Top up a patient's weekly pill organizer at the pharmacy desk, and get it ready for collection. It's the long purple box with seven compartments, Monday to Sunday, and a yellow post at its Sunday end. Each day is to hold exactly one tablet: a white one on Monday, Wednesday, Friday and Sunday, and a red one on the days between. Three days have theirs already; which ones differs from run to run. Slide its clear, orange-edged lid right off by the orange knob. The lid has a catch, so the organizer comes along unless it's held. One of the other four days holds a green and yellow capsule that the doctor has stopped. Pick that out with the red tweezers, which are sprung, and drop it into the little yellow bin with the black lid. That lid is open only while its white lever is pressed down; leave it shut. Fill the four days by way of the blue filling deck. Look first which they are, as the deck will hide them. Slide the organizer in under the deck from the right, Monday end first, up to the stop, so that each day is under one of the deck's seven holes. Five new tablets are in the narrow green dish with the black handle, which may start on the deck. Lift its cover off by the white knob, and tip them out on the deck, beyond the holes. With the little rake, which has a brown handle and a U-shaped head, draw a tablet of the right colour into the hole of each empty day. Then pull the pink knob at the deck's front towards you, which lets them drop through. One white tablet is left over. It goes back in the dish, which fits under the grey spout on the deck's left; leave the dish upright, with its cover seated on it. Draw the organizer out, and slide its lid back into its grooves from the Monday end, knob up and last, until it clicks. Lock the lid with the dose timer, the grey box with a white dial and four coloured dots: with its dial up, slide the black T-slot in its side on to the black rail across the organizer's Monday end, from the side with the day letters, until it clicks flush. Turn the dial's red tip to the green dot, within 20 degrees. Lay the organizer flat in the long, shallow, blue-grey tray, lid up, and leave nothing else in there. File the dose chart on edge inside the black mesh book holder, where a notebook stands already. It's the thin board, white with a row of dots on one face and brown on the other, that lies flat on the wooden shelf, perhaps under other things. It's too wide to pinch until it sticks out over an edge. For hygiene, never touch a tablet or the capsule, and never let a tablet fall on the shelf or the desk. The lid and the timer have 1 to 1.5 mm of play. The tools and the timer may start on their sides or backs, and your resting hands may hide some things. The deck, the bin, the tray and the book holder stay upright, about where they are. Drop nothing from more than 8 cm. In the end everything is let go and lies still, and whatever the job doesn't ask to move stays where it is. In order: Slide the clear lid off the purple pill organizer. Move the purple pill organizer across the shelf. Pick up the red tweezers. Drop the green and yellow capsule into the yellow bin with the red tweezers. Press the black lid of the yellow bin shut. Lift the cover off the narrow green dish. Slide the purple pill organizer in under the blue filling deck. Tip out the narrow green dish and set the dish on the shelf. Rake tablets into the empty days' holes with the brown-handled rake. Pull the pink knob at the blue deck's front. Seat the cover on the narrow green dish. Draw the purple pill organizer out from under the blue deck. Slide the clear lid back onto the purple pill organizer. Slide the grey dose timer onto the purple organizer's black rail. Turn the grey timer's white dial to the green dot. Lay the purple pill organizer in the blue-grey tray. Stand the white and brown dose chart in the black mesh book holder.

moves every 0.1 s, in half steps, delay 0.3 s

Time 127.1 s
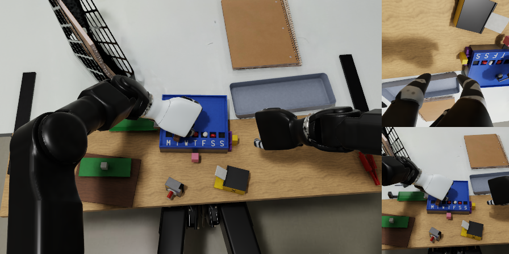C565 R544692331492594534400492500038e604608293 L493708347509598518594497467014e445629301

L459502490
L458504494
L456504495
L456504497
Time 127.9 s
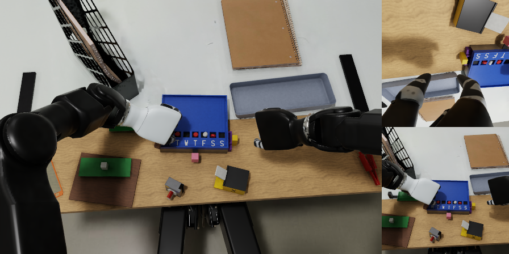C565 R544692331492594534400492500038e604608293 L481708342509598518594498467014e434626298

L455506499e467514488
L461506500e471514490
L471504498
L481504498
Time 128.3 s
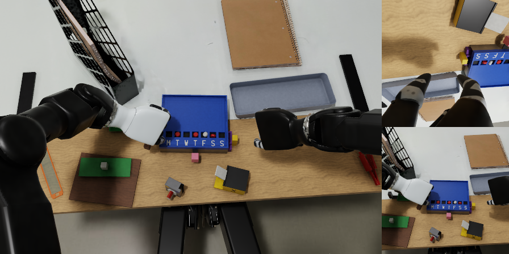C565 R544692331492594534400492500038e604608293 L475708342509598518594498466014e431626297

L489504498
L495484497
L495462497
L472450492
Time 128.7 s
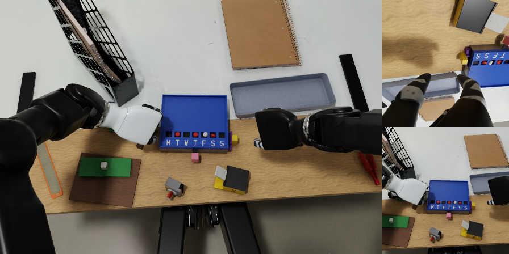C565 R544692331492594534400492500038e604608293 L471708342509598518594497467014e427626296

L453444491
L458464494
L479482498
L494494499
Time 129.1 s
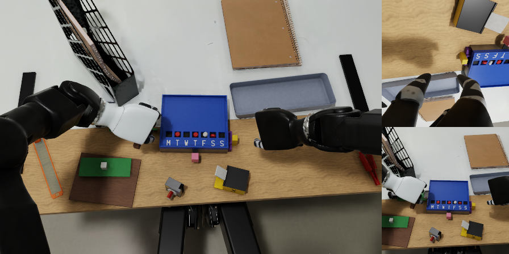C565 R544692331492594534400492500038e604608293 L468703340509598517594497467014e425623294

hold
hold
hold
hold
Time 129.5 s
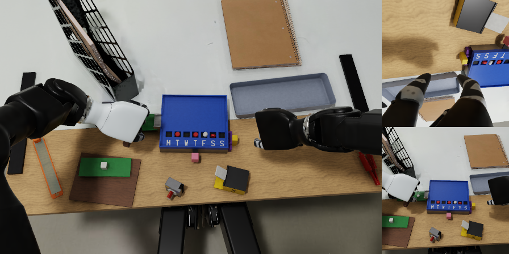C565 R544692331492594534400492500038e604608293 L464700340509598518595498468014e421619292

R469500498497502496500 L473498497504492499490
R440500496494502493500 L448498496506482499490
R417498495494496493500 L428496498510474500490
R440498496497494496500 L451496500506480499490
R442502494497496495500 L453500499506482499490
R435502493494500491500 L444504505510478500490
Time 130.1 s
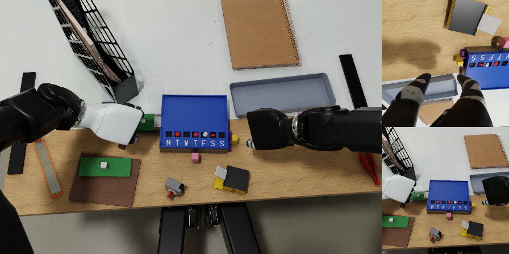C565 R538692331495595531400494502038e599607295 L459700339507598521596499474014e418618290

R423500491494498491500 L437506503510476498490
R414502489494494491500 L429512514508474498490
R414508491494496491500 L427518523508474498490
R420508490494496491500 L434520528508476500490e474532483
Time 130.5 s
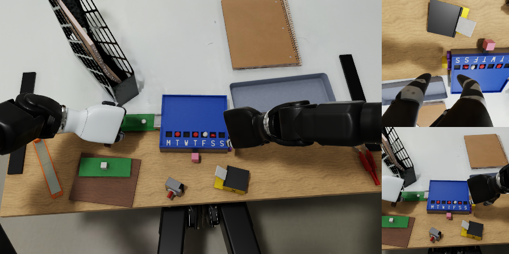C565 R527692330499596528400498503038e587607299 L449699340504596527599500486014e410617285

R434528487494496493500 L437526533508478500490e482538490
R443548489496496493500 L441530541508478500490
R452556487494498493500 L444534538506480501490
R462566485493498493500 L453536538506482499490
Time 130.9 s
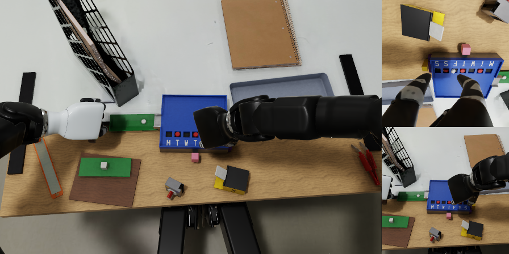C565 R513693330504597524400504502038e572609301 L438702345500594533600500501014e405621282

R471570488493498495500 L459538541506484499490
R478566490 L464538536504486499490
R485542489 L477540529502490500490
R492518491 L489540525
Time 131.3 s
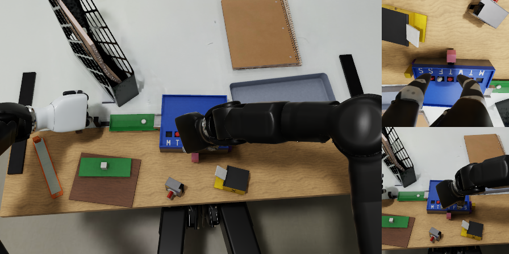C565 R505702330508597523400507501038e562615302 L426706353495593537599500515014e405628282

R497506495 L496536519500496498490
L497532515
L498526511
L499518506
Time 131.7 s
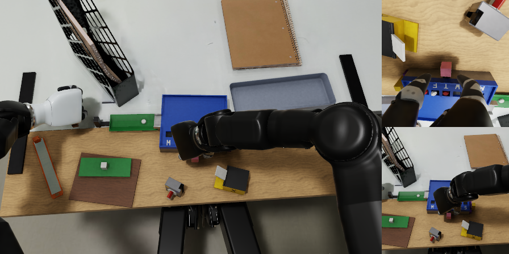C565 R503709328509598520400509501038e559621303 L421712359492592539598499520014e409637285

L502516502
L502518502502498500490
L502520500
Re491490498 L500520502
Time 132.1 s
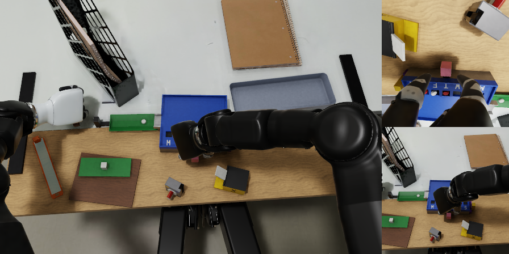C565 R503709328509598520400509501038e558621303 L421716361492592539598499521014e412643286

Re489490498 L501516504
L502512502500498498524
R496498501 L504508499500500498524
L502504500502500498514
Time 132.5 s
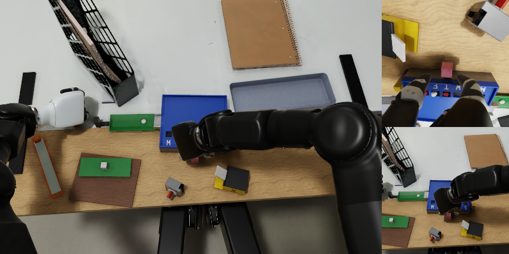C565 R504710329509597521400509501038e558621303 L420718361492592539598500522014e413646287

L502504500500498500505
hold
hold
hold
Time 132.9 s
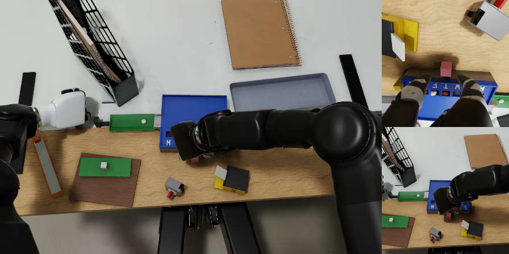C565 R503709328509597521400509500038e558620303 L420719361492592539598499522027e414647287

hold
hold
hold
hold
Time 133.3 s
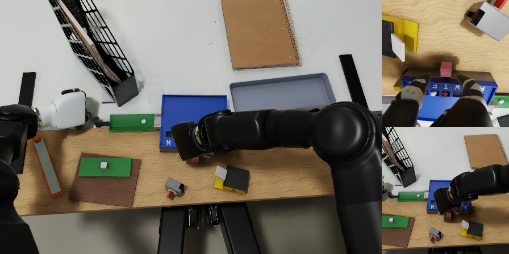C565 R503709328509597520400509500038e557620303 L421720361492592539597499522028e414647287

R500512502500500500494 L501470496
R500526502500500500494 L502440489500498498500
R500522500 L498440498
R499528496 L497454495499488494506
R498532500 L510476478492478489506
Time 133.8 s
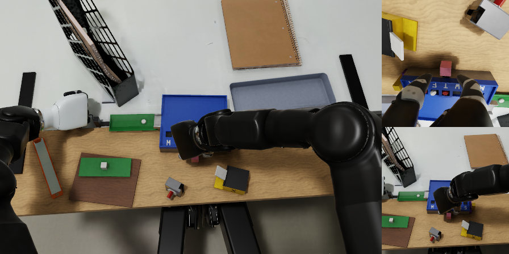C565 R503710329509597521400509501035e557621303 L423719359493593537597499523028e413645286

R500524500500498498492 L521486463484474483500
R501514496500498498492 L519490461484470481500
R500504498500498500485 L517486466486470480500
R502502498500498500486 L519490461486470480500
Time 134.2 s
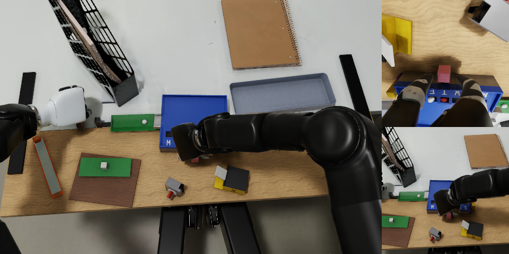C565 R503714330509598520400509501031e556624303 L424712357494594533594495534030e407635284

R498500500500500500491 L519492463486470482500
R498500500502500500495 L519490465486470482500
R500498488500500500495 L519490465486470480500
R501496477500500500495 L519492465486470480500
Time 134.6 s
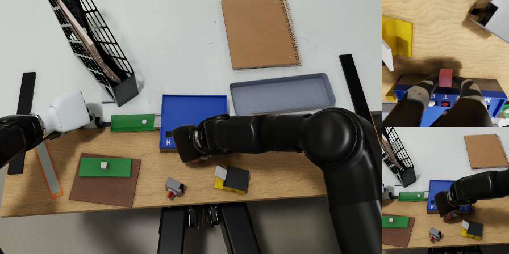C565 R503716329510597520400510501017e556625303 L428711350500598521582488555030e402631279

R501498467e500482498 L517494466486470482500
R503498463e500482498 L519494463486470482500
R499496476 L519494463486470482500e478504474
R502498489 L519494465486470482500e478508474
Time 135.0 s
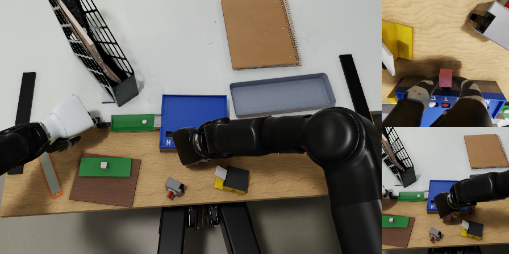C565 R503716327510597521400509502017e556625303 L432710343510599511566485574030e398629276

R501498496 L519498463486468480500
R501498496 L516500460486470480500
R500500508 L518500460486470482500
R498502521 L517498462486468482500
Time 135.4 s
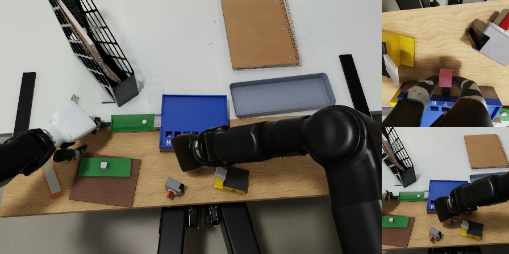C565 R503716324509597521400509501017e556623303 L436709337521598504546486588030e395629272

R499502516 L511500475492482489500
R499502515 L508500480492486491500
R500502518 L508498480490480490500
R500502518 L510498478492482489500e489514484
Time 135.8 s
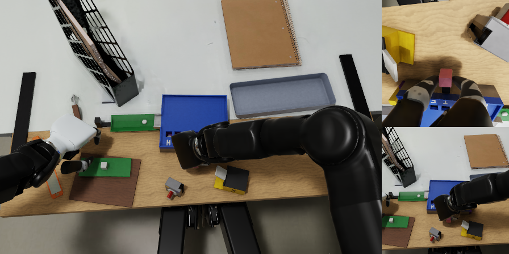C565 R503716326510597521400510501017e556623303 L440708330532595501525491596030e393630269

R500504510 L505500487496490493500e491514487
R499504504 L504508489497492495500
L502512491495492497500
L509510492497494496500
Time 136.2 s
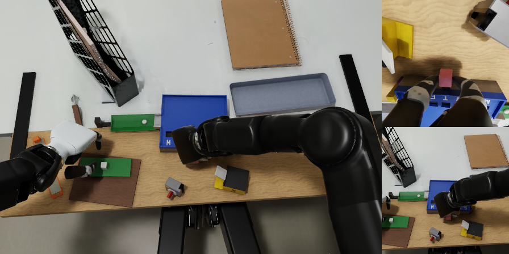C565 R503716329510597520401510501017e555624303 L442708326538592499514495599030e391631267

L509510494497494496500
L509512492497492495500
L507512493497492496500e487556474
L503508495e489550476
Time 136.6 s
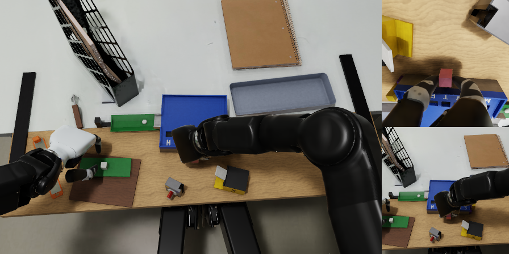C565 R503716329510597521401510501017e555624303 L442709325541591499508498600030e391633266

L500514492500494498500e496522489
L498516488e500500500
Le501490506
Le501490506
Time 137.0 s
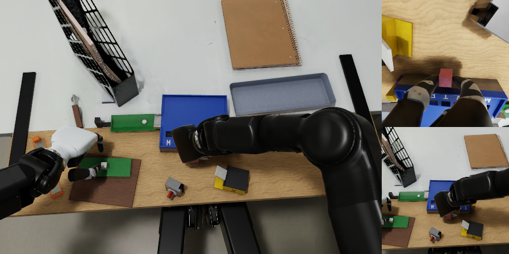C565 R503716329510597521401510501017e555624302 L443710325543590499506498600030e389640263

Le501488506
Le501488506
Le502486508
Le502484508
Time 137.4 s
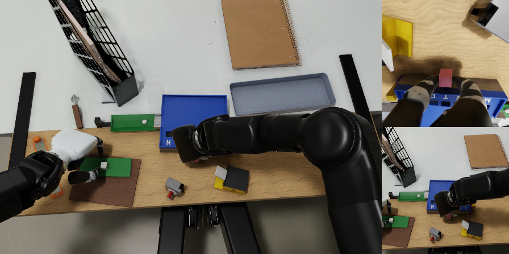C565 R503716329510597521401510501017e555624302 L443711324543590498506499600030e389641262

Le502484508
L500500500500500500500e497526486
Le495554475
L503504495e497570466
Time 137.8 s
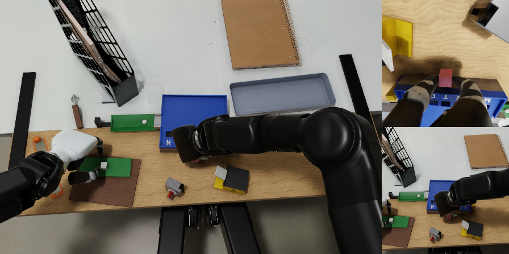C565 R503716329510597521401510501017e555624302 L443711324543590498506499600030e389643262

L500510492e503576465
L496510493e507580464
L492514489e513586463
L486514491e519590461
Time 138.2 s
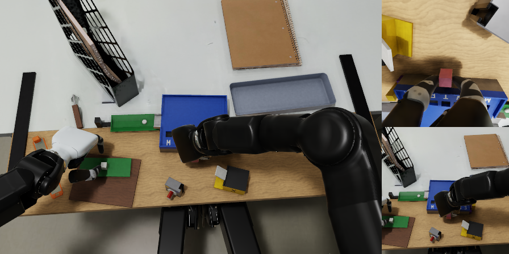C565 R503716329510597521401510501017e555624302 L444709325544590499507498600030e389650259

L485508495e525592462
L484502499e534598465
L485502499e544602466
L485504497e549600470
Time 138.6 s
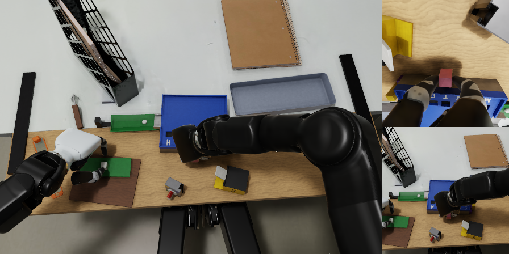C565 R503716329510597521401510501017e555624302 L446710324544590498508499600030e391662255

L485506497
L485506497
L481502498499496506500
L480496502501498506500
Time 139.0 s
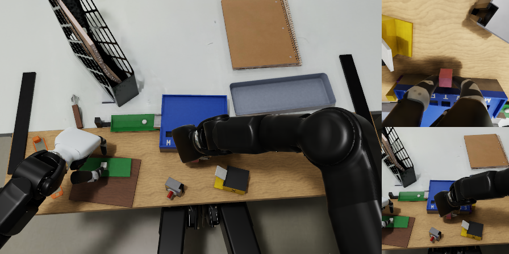C565 R503716329510597521401510501017e555624302 L446710324545589498508498600031e395673251

L480496502501498506500
L484494503
L487494505
L493496504
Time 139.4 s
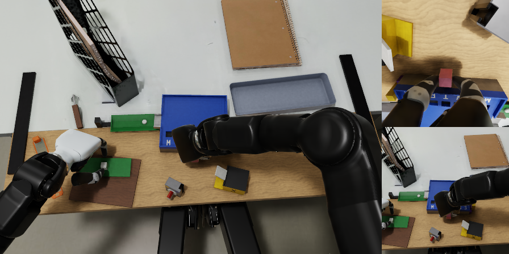C565 R503716329510597521401510501017e555624302 L445711323544590497508499600031e397676250

L495498503
L496498501
hold
hold
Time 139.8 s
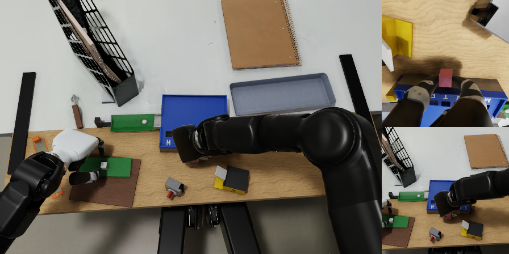C565 R503716329510597521401510501017e555624302 L444711324544590498507499600031e397677249

hold
hold
R500500500500500500521 L504514499500498500495
R500500500500500500521 L508528498500498500495
R502472500500502500512 L512536498498498498500
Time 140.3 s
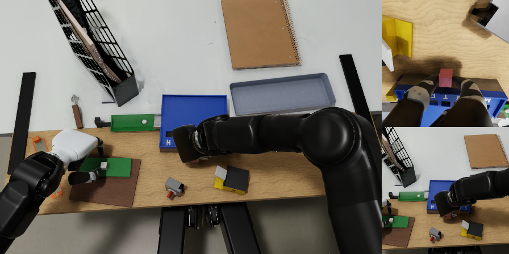C565 R503716329510597521401510501017e555624302 L443711324543590498506499600031e398678249

R511444504500506500508 L513540495498496498500
R517448513500518502506 L510524498500498500493e517526492
R528468525500532502500 L508512498500500498493e515520493
R536486525498538502500 L504502499500500498487
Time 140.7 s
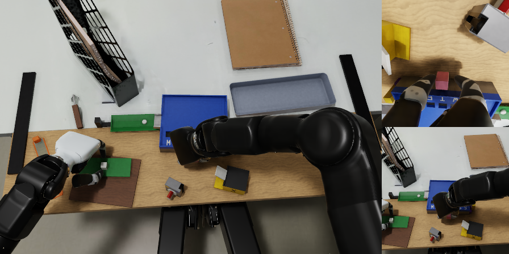C565 R502714327509598519400509500027e555624302 L444715324542591499505499600031e399680249

R537494519496540503500 L500502500500498500487
R537496519495540503500 L500500500500498500491
R537498519495540503500 L502500500500500498493
R539498519495540503500 L500502500500500498495
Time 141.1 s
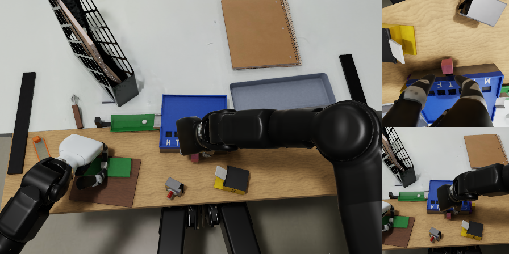C565 R504709330509598516402505521028e559620303 L445718323543590499505499600017e401683248

R538498517495540503500 L500500500500500500495
R538498517495540503500
R538498515495540503500 Le510512498
R536498515495538503500 Le510512498
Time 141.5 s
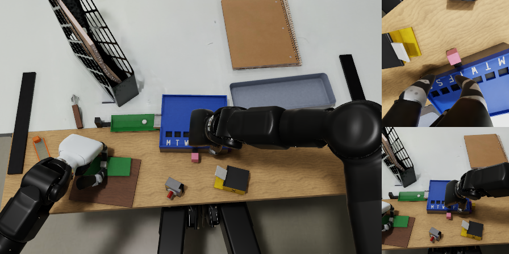C565 R509708333508599510411503546028e564621303 L445718323543590499505499600015e401683248

R535498513493538504500
R534498516493540504500
R532498518493540504500
R532500516495540503500
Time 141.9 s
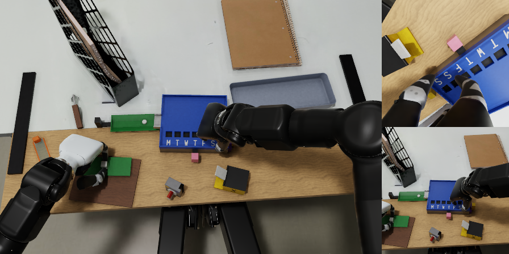C565 R514708335506600505427502568028e568622304 L445718323543590499505499600015e402684248

R534498516495540503500
R535500513493538504500
R528484525498534502500
R514476528501536504500e462450492
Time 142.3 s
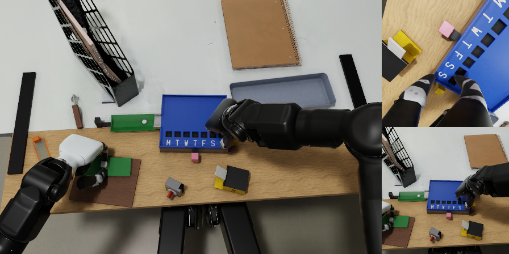C565 R519709337503600497449504586029e570623304 L445718323543590499505499600015e402684248

R521482524498536502500e463458491
R515480521500532502500
R512482520501530504500
R513488514498520502500
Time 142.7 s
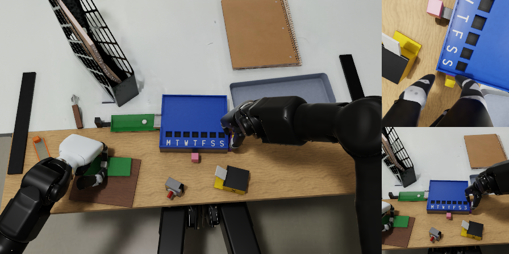C565 R526710339498600491475508597029e566616303 L445718323543590499505499600015e402685248

R513496512500512500500
R510504508500510500500e481494496
R509510504498510500500e479496496
R501506504500508500500
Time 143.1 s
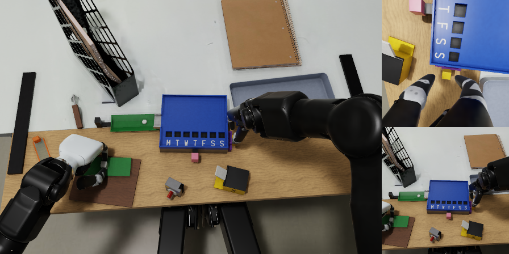C565 R527709342494599491492508599029e563613302 L445718323543590499505499600015e402685248

R499506504500508502500
R505504503
R507500503
R507498503
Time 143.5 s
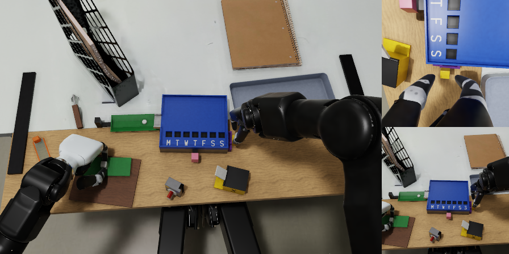C565 R529711342493599491498509600029e560613302 L445718323543590499505499600015e402685248

R507496503
R506496501
R506496501
R504496501
R502498502
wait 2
R502510500 L503470504
R502520500 L504440507
R500522498 L504438511
R499524496 L506440542506496499490
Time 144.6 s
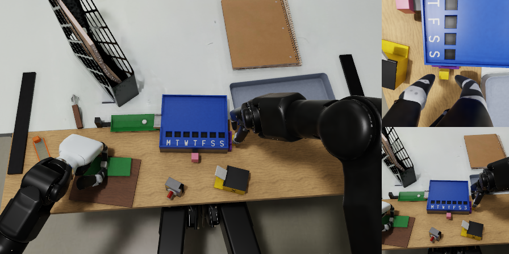C565 R529711343493599491500509600029e560614302 L445718323543590498504500600014e402684248

R499526496e486516501 L516450556
R499526496e484516499 L520454557
R493516495500496498492 L527470564504498497490
R491506496500498500492 L527486572502496500490
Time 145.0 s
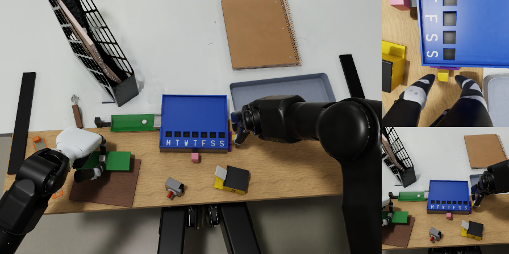C565 R530715343493599491501509600029e560617302 L446709326542591498504500600014e403681253

R493502497500498500484 L530492578e536476566
R498502498500498500485 L526488556504500497490e524478546
R498502498500498500490 L524490556504498499490
R498502498500498500492 L524498567
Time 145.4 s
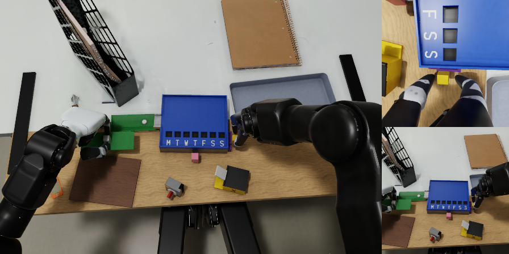C565 R530717342493599491501509600023e558618302 L449706338542591499500501600014e408678263

R496500499500500500495 L531502571502498500490
R516500499500500500495 L525524552
R536498499 L519548533
R533498499 L511540512
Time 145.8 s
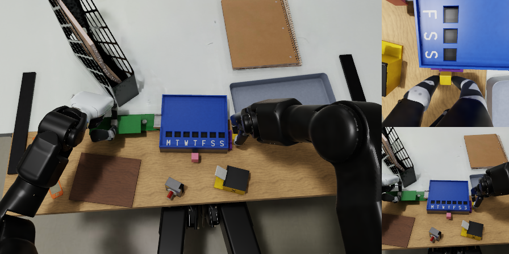C565 R530717342493599491501509600016e559618302 L452707349542591501498500600014e414676272

R551498502 L506520499
R567498500 L504504499
R555498501
R553498501e551498502
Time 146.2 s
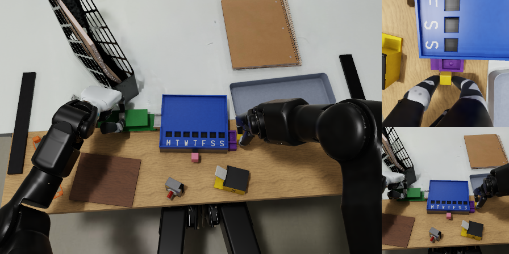C565 R534717342493599491500509600015e561617303 L455712355543590502498499600014e419676275

R551498502e555500501
R557502499
R543502501
R533500501
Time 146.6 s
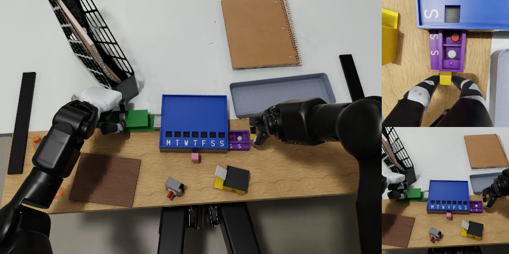C565 R542717342494599492499508600015e568616303 L455712355543590502498499600014e419677275

R529500500
R531500500
R527500501
R525500501e530504498
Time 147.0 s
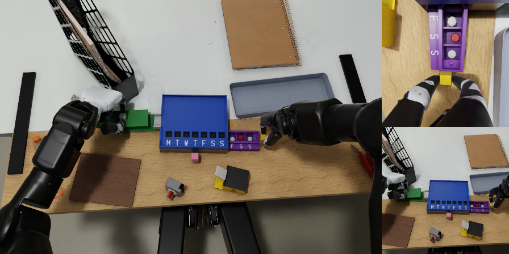C565 R549717342493599491500509600015e574616303 L455712355543590502498499600014e419677275

R522500499e530504498
R526500499
R524500499
R516500501
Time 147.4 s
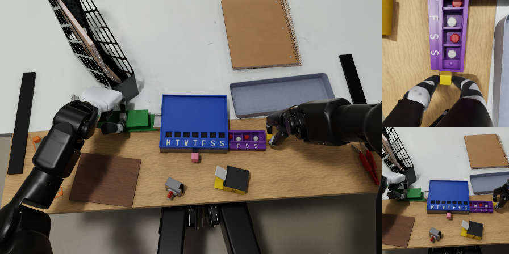C565 R553717342493599492499508600015e578616302 L455712355543590502498499600014e419677275

R511500502
R506500501
R506500499
R506500499
